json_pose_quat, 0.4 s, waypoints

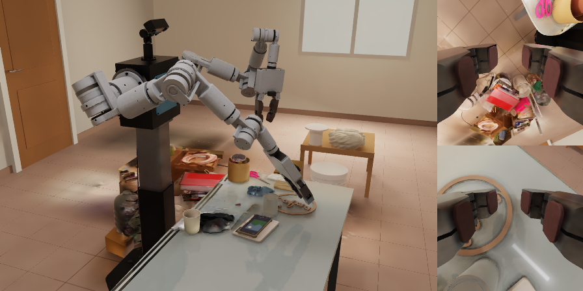R 750 -57 75, 44 37 -82, 63 -77 0, 48. L 438 442 248, -8 -3 -100, -67 -74 7, 52. Camera 939 -1681 895, -32 88 -34, 94 34 0
{"right": {"position": [0.750, -0.057, 0.075], "rotation": [0.103, -0.898, -0.320, -0.284], "gripper": 0.048}, "left": {"position": [0.438, 0.442, 0.248], "rotation": [0.027, 0.933, -0.358, -0.031], "gripper": 0.052}}

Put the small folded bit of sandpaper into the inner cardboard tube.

{"right": {"position": [0.749, -0.058, 0.078], "rotation": [0.103, -0.898, -0.321, -0.283], "gripper": 0.047}, "left": {"gripper": 0.049}}
